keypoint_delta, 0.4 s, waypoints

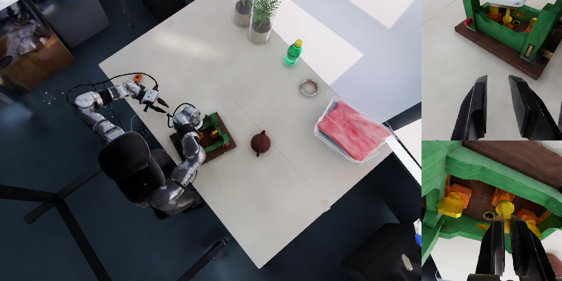R -55 1182 354, 16 98 -10, 61 -2 79, 7. L -202 1155 449, 81 49 -33, -38 0 -92, 23. Camera 1257, -1 97 26, 100 1 0

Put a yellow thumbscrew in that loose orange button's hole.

R503504505491500501491500482 L500500500498500496502500504
